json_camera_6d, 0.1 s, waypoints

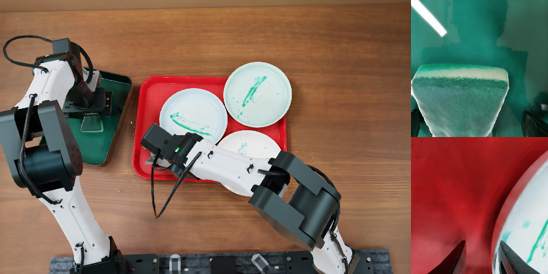R -38 45 908, 3 -3 100, 2 -100 -3, 27. L -306 -64 947, 0 33 94, 100 -4 1, 80. Camera 898, -1 -32 -95
{"right": {"position": [-0.038, 0.045, 0.908], "rotation": [-0.999, -0.022, 0.030, 0.021, -0.999, -0.031], "gripper": 0.027}, "left": {"position": [-0.306, -0.064, 0.947], "rotation": [-0.046, -0.941, 0.334, 0.999, -0.045, 0.011], "gripper": 0.080}}

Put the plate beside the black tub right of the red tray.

{"right": {"position": [-0.033, 0.040, 0.910], "rotation": [-0.999, -0.035, 0.025, 0.034, -0.999, -0.033], "gripper": 0.027}, "left": {"position": [-0.306, -0.055, 0.952], "rotation": [-0.056, -0.936, 0.348, 0.998, -0.057, 0.008], "gripper": 0.080}}
